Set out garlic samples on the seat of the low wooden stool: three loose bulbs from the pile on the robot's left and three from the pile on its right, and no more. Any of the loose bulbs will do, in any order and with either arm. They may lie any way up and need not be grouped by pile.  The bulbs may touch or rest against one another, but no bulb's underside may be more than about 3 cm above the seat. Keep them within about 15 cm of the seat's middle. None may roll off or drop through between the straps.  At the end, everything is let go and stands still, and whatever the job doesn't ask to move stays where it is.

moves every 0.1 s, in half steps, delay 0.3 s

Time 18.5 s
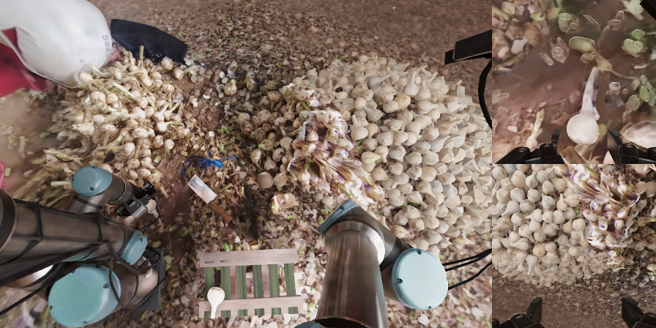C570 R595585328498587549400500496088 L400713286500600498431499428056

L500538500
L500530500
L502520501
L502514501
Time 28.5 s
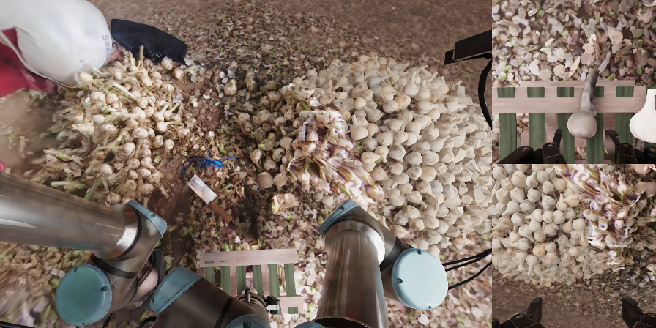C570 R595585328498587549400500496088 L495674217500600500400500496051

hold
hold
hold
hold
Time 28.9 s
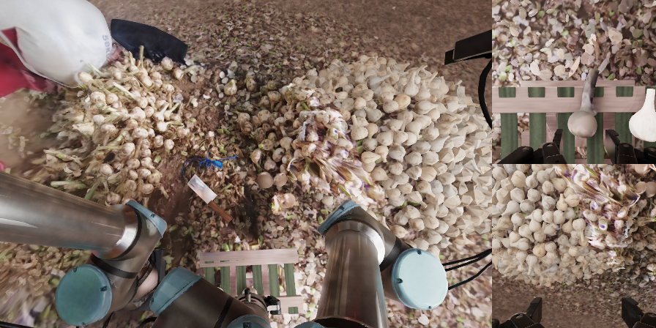C570 R595585328498587549400500496088 L495674217500600500400500496051

hold
L502502504
L508502518500492500500
L518504540500480500500
L530506566500466500500
L541508599500450500500
L549512633500436500500
L551516667500424500500
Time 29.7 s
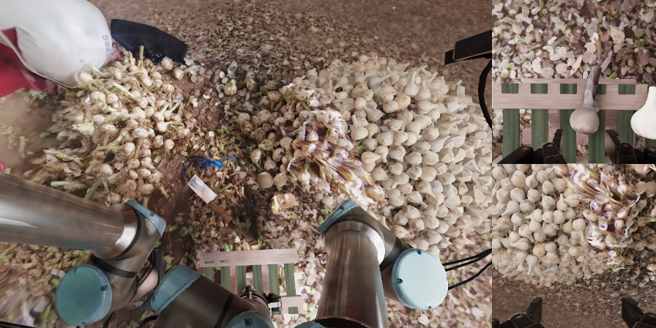C570 R595585328498587549400500496088 L496673219500600500400500493051

L547520701500412500500
L537526734500402500500
L519532764500392500500
L507528711500414500500
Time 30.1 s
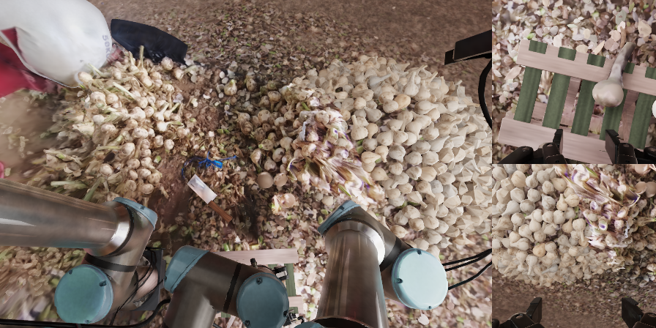C570 R595585328498587549400500496088 L502675233500600500405500469051

L487534730500410500500
L460538749500404500500
L462532701500424500500
L434540730500414500500
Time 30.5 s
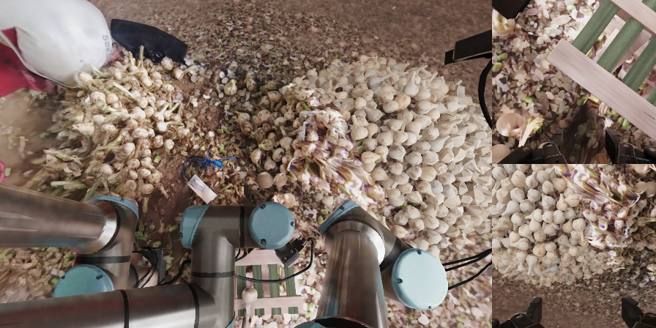C570 R595585328498587549400500496088 L506678261500600500425500434051

L405546749500406500500
L415540700500424500500
L383546722500414500500
L351554731500408500500
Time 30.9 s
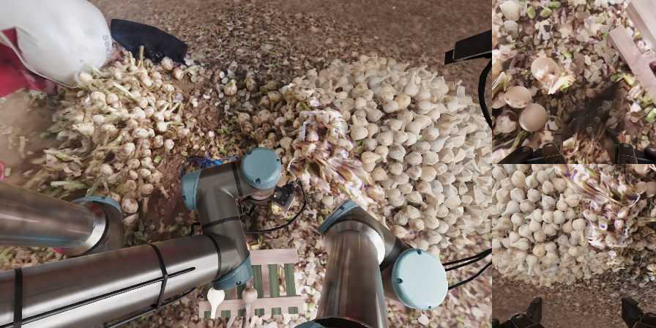C570 R595585328498587549400500496088 L501682288500600500453500412051

L373544684500426500500
L340552695500418500500
L313556692500414500500
L346546649500432500500
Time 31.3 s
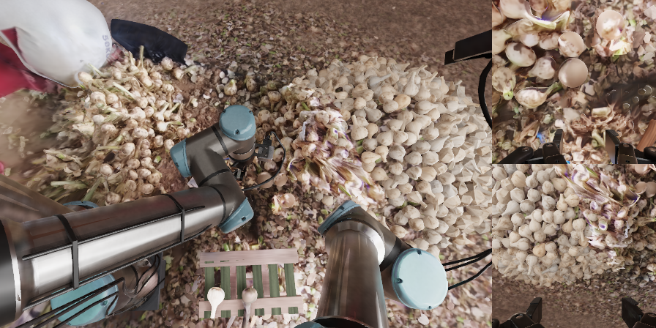C570 R595585328498587549400500496088 L488687315500600500487500401051

L320550651500428500500
L304554639500426500500
L286558635500424500500
L330546601500440500500
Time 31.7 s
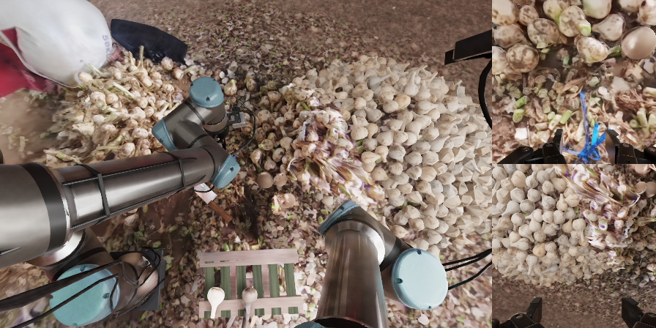C570 R595585328498587549400500496088 L469693337500600500520500402051

L331544586500444500500
L347540568500450500500
L362536557500456500500
L389530541500466500500
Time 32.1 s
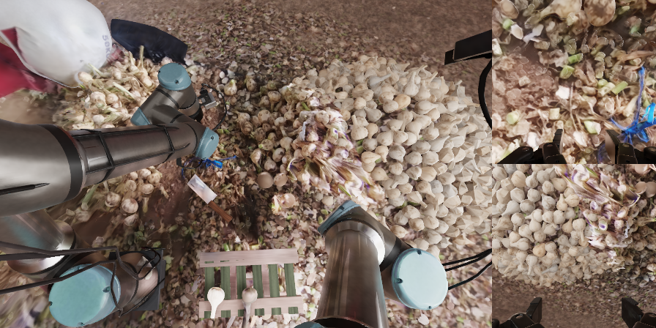C570 R595585328498587549400500496088 L446699353500600500547500412051

L425520528500476500500
L456514514500486500500
L478508507500492500500
L489506504
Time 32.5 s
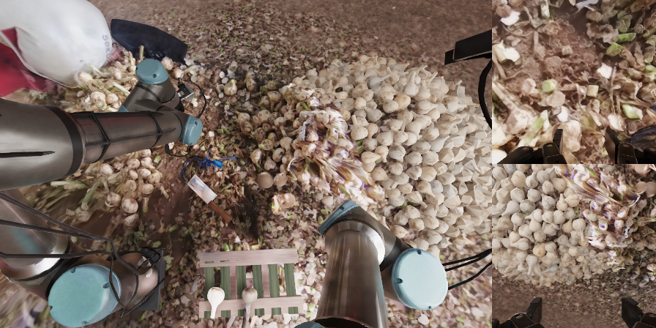C570 R595585328498587549400500496088 L430703360500600500562500422051

L496504502
hold
hold
hold
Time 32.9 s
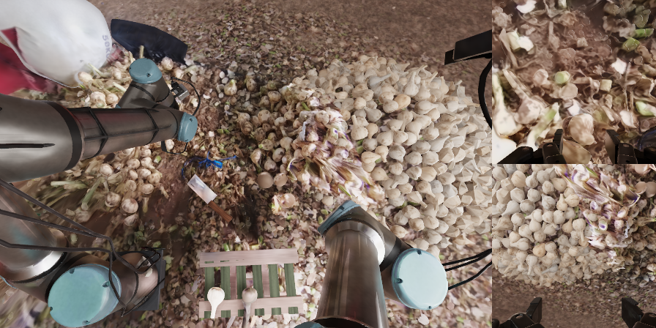C570 R595585328498587549400500496088 L426704361500600500566500425051

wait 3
L498510499
L498522499
L500534497
L498544496
L498548496
L498550496
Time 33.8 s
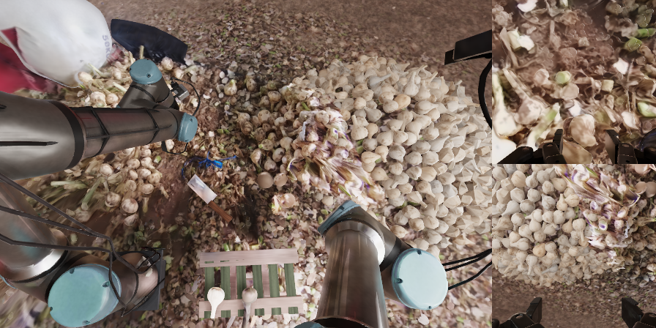C570 R595585328498587549400500496088 L426705362500600500566500425051

L498550496
L498550496
L498542496
L498534496
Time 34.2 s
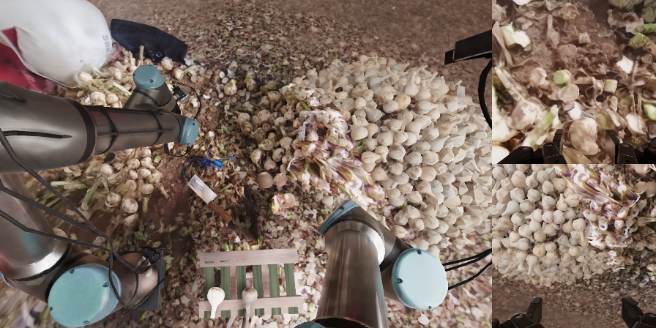C570 R595585328498587549400500496088 L426711362500600500566500425051

L498524496
L498518496
L498512496499502502460
L500508497499502502460
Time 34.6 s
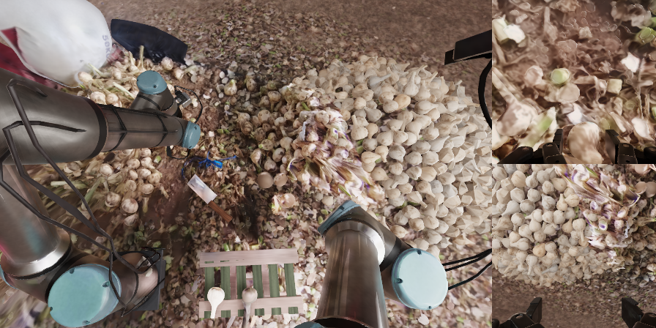C570 R595585328498587549400500496088 L425716361500600500566500425051

L500506497499500502460
L500504497
L498490499500500500460
L498478499500500500461
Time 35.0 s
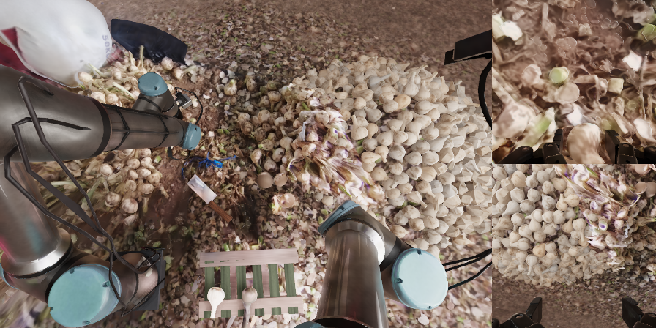C570 R595585328498587549400500496088 L425717361500600500566500425048

L498466499500500500461
L500456500500500500461
L500450500
L500448500
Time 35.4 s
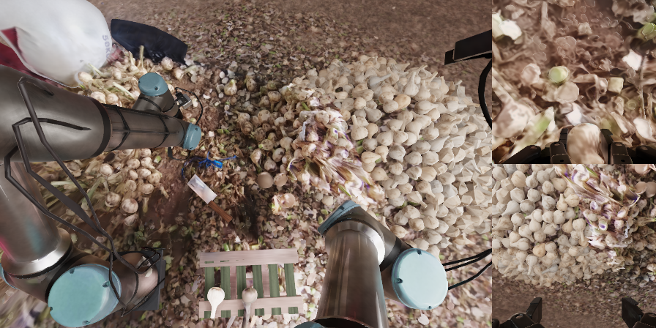C570 R595585328498587549400500496088 L425717361500600500566500425040

L500448500
L500446500
L500456500
L500468500
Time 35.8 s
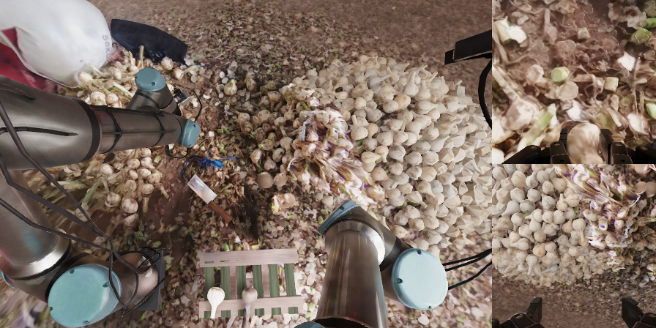C570 R595585328498587549400500496088 L425712361500600500566500425040

L502480501
L502488501
L502492501
L502496501
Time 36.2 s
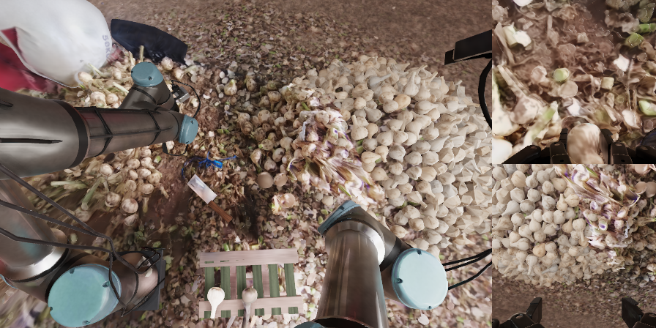C570 R595585328498587549400500496088 L425707361500600500566500425040

L499498502
hold
hold
L507498498500504500490
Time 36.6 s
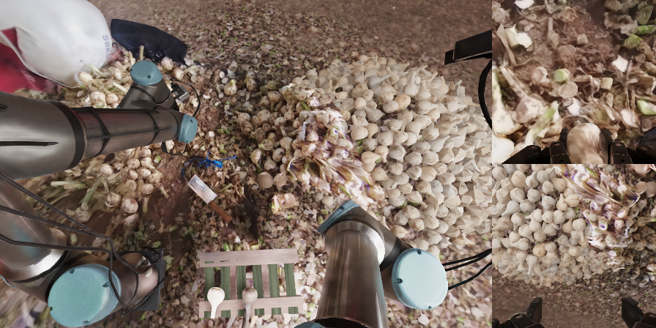C570 R595585328498587549400500496088 L425705361500600500566500425040

L529488488500510500490
L563474470500520500490
L604458445500534500490
L643442415500548500490
L675428385500564500490
L700416351500578500490
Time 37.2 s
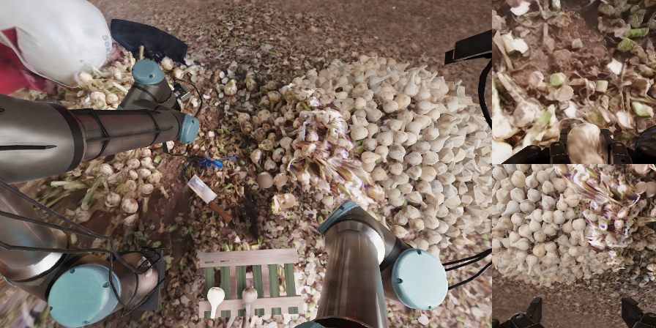C570 R595585328498587549400500496088 L429704360500600500563500422040

L657432375500564500490
L664428346499572502490
L664424316499580502490
L627440346499564502490
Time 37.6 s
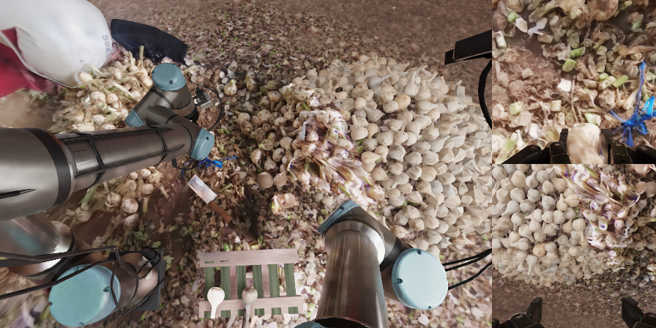C570 R595585328498587549400500496088 L448695348500600500543500410040

L631434311499576502490
L623432281500588500490
L593448318500572500490
L586446286500584500490
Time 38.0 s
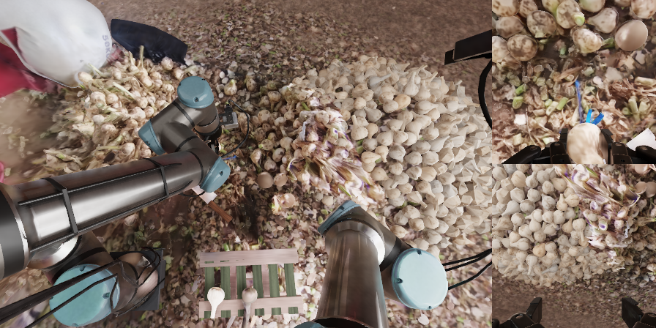C570 R595585328498587549400500496088 L468687329500600500514500401040

L569448266500594500490
L550460310499576502490
L534462288499586502490
L514466278499594502490
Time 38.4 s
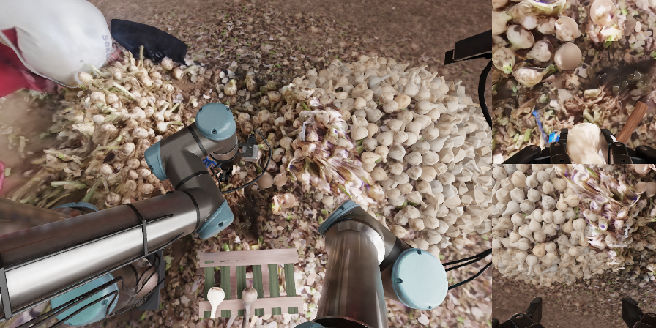C570 R595585328498587549400500496088 L481679306500600500481500402040

L494470261500604500490
L474476257500612500490
L455486269500614500490
L438496292500610500490
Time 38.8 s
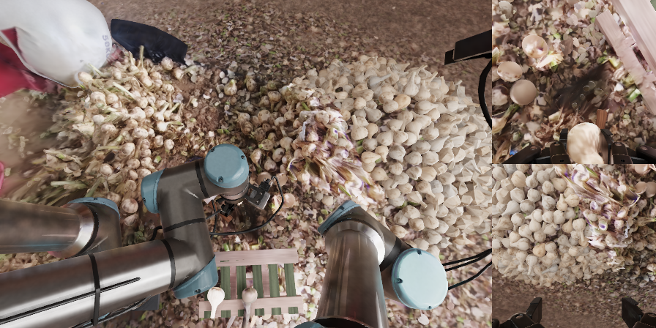C570 R595585328498587549400500496088 L487674280500600500447500415040

L430506319500604500490
L428512349502596501490
L429516377502584501490
L435518404500572503490
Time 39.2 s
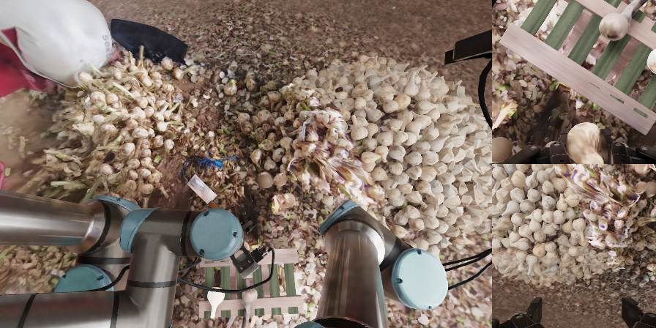C570 R595585328498587549400500496088 L483671251501600500415500448040

L446518428500558503490
L460516452499542502490
L474512469500526500490
L483508483500514500490
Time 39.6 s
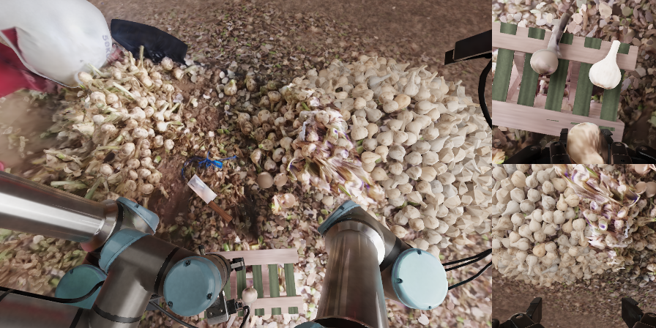C570 R595585328498587549400500496088 L475672235500600500402500482040

L491506492500508500490
L494504498
L496504499
L497502500
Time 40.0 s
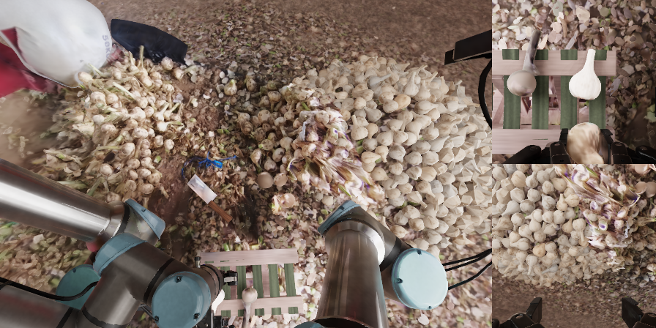C570 R595585328498587549400500496088 L471673230500600500400500496039

hold
hold
hold
hold
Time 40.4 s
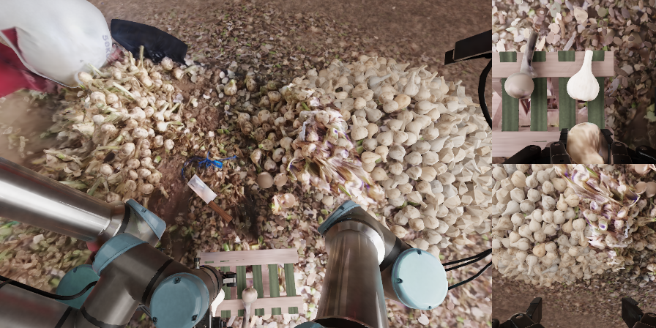C570 R595585328498587549400500496088 L471674230500600500400500497039

L500512500
L500524500
L500536500
L501544498
L500546497
L500548497
L500548497
L498544499
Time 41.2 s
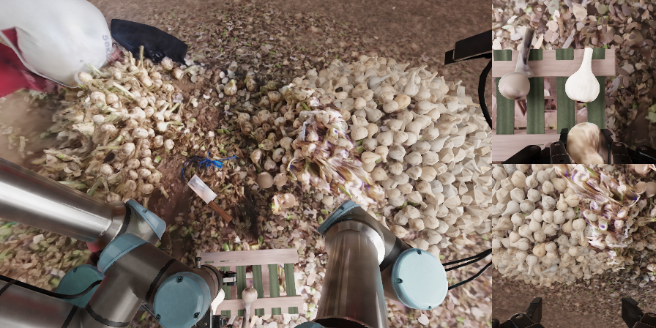C570 R595585328498587549400500496088 L471677230500600500400500497039

L500534500
L500526500
L501518498500500500514
L501512498500500500514
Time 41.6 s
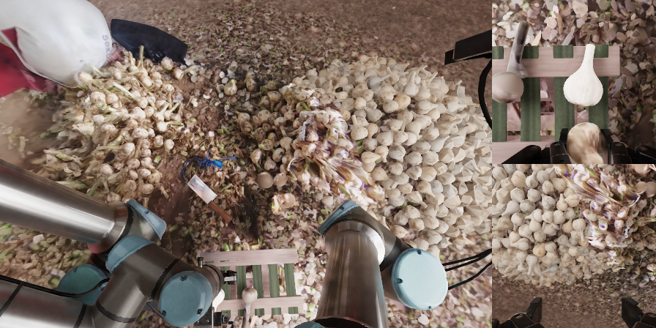C570 R595585328498587549400500496088 L471683230500600500400500497039

L501506498500500500514
L501504498500500500514
L501490498500498500514
L500476500
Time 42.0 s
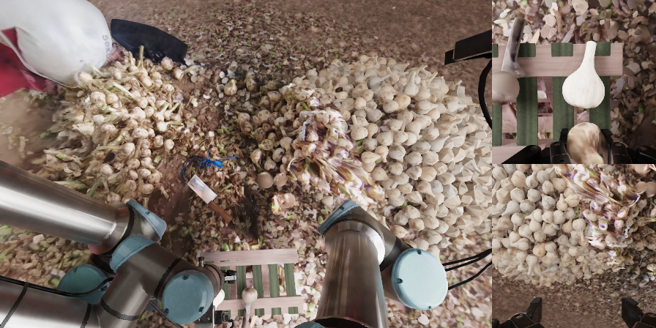C570 R595585328498587549400500496088 L470686230500600500400500497039

L500464500
L503454500
L503450500
L503448500
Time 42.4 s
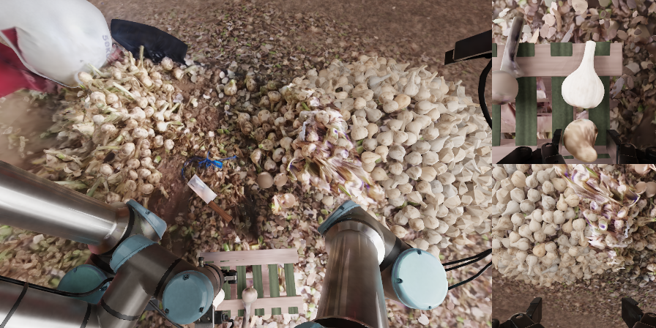C570 R595585328498587549400500496088 L470685230500600500400500497053

L503448500
L503448500
L503456500
L501468498
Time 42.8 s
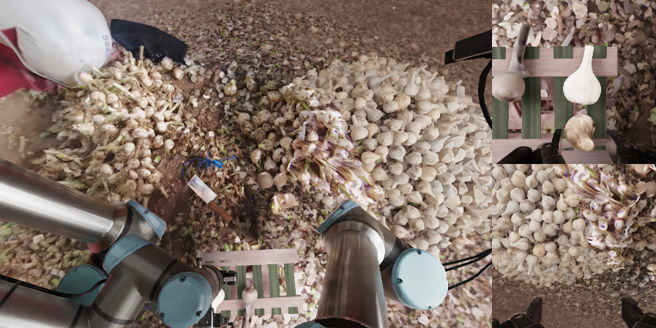C570 R595585328498587549400500496088 L470680230500600500400500496053

L501480498
L501488498
L501492498
L503494500
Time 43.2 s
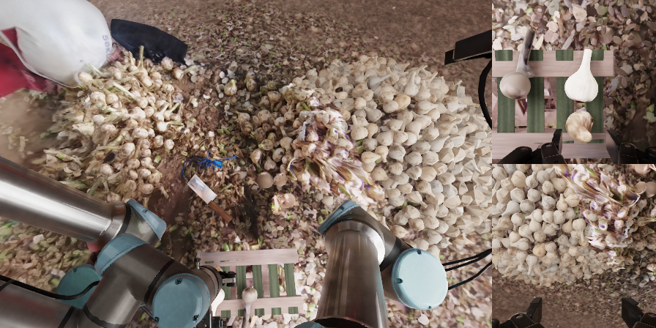C570 R595585328498587549400500496088 L470675230500600500400500496053

L503496500
hold
hold
hold
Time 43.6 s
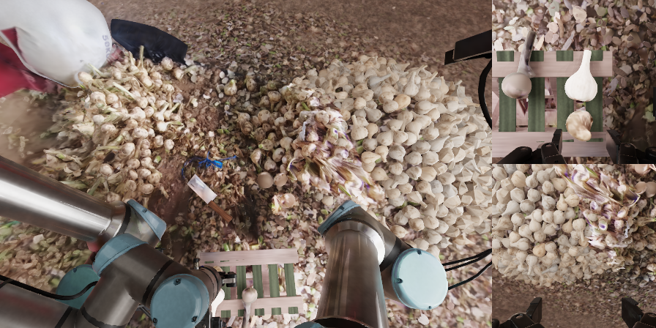C570 R595585328498587549400500496088 L470674230500600500400500496053

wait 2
L498500506
L494494522500490500500
L488488548500480500500
L477478578500466500500
L465470607500452500500
L448462630500440500500
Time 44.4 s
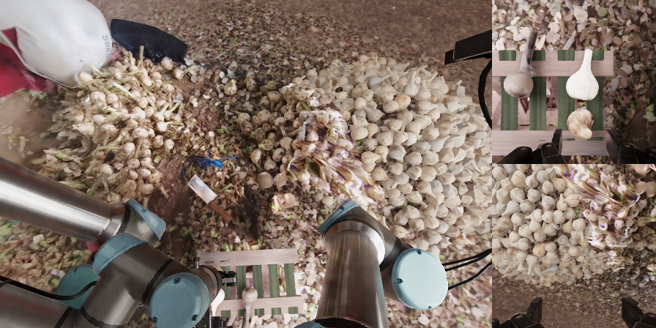C570 R595585328498587549400500496088 L471673231500600500400500495053

L426456645500430500500
L404452650500422500500
L385450647500418500500
L369450635500416500500
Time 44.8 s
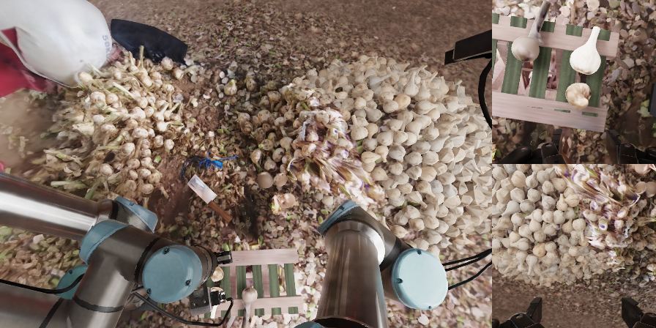C570 R595585328498587549400500496088 L467670243500600500403500477053

L362452618500420500500
L361456599500424500500
L369462577500432500500
L386468554500444500500
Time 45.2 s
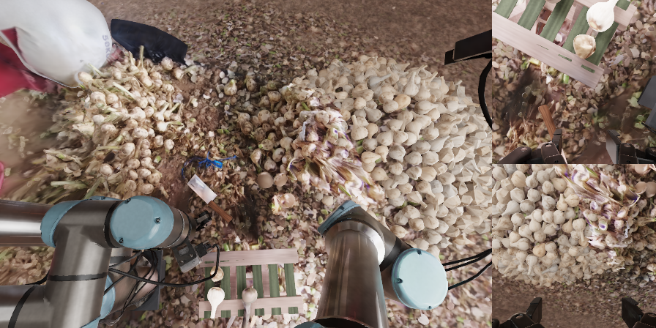C570 R595585328498587549400500496088 L455664260500600500415500447053

L413476536500458500500
L442484521500474500500
L467492511500484500500
L482496505500492500500
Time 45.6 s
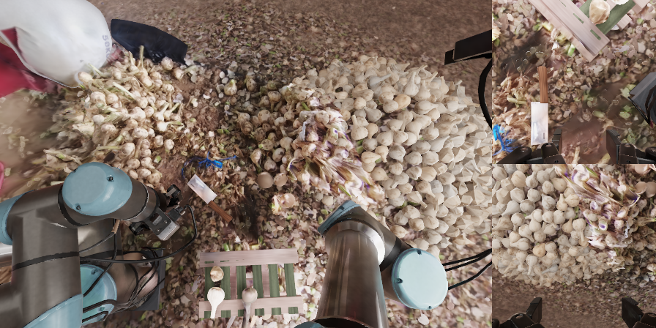C570 R595585328498587549400500496088 L439660271500600500434500425053

L492498501
L497498500
L497498500
hold
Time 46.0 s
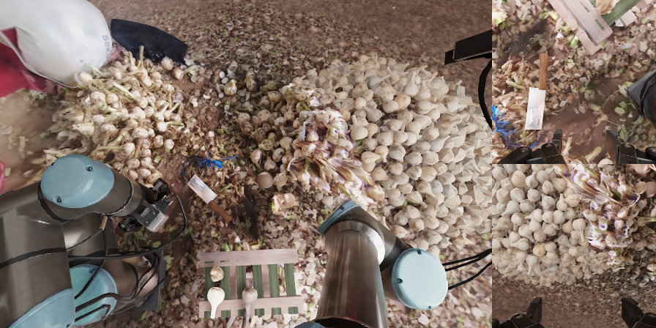C570 R595585328498587549400500496088 L434658273500600500441500419053

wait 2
R500502503500498500500
R498512511498490496500
R495526527495478493500
R489544546492462488500
R480566565490444484500
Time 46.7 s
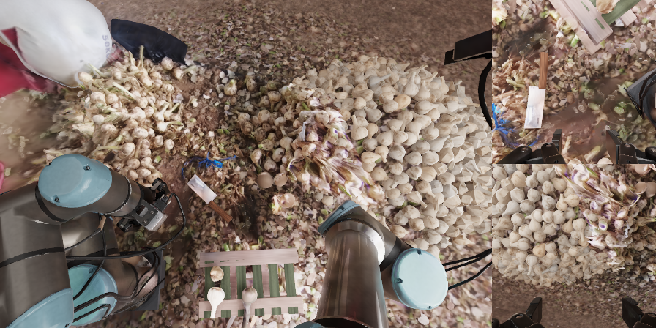C570 R595585328498587549400500496088 L433658273500600500441500419053

R469588584489428477500
R451612598487412473500
R432638611487398470500
R407662618486386467500
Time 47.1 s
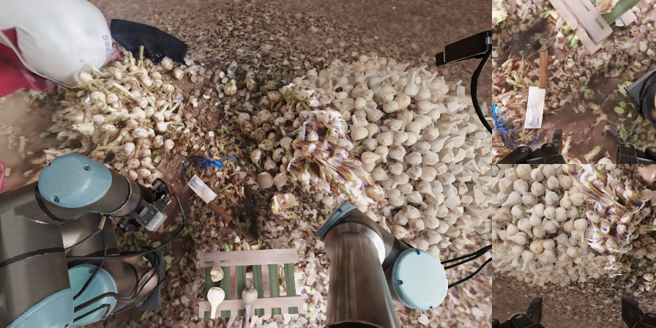C570 R594589333495588546402504482088 L433658273500600500441500419053

R380686619486376464500
R400648587490402472500
R378664582490396472500
R356682571489388470500
